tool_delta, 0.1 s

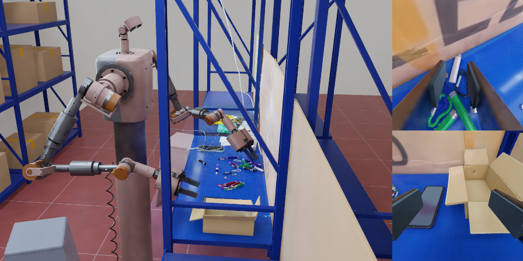R -4 752 1378, 94 34 -8, -10 3 -99, 78. L 295 804 1800, 57 67 -48, -64 -1 -77, 25. Camera 867, 0 34 94, 100 0 0

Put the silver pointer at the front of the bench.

R500500500500500500500 L500500500500500500499
